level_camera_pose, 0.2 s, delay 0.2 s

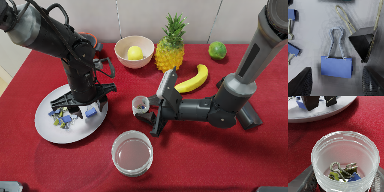R -9 433 268, -84 44 31, 35 1 94, 51. L -164 417 252, -11 99 -2, 88 10 46, 49. Camera 458, -1 81 59, 100 1 0
R498608317416544531535501594051 L459604313489599498588510546049

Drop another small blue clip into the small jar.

R498608317416544531535501594047 L456595315487599498589512544050
